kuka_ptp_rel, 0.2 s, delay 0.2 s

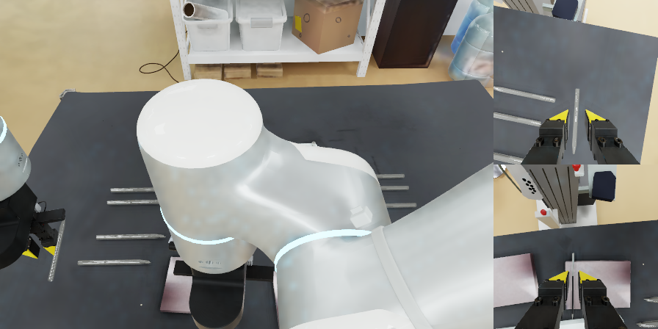R joints 41 -56 0 122 -47 44 -86, 386 58 54, 0 0 -100, 9 100 0, 13. L joints 23 -15 -11 116 61 32 142, 472 379 50, 0 0 -100, -19 98 0, 23. Camera 182 24 592, 66 0 -75, -1 -100 -1

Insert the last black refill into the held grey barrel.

R: GRIP(13.5)
L: PTP_REL {A1 0.09, A2 0.17, A3 -0.09, A4 0.12, A5 -0.04, A6 0.02, A7 -0.07}
L: GRIP(22.5)
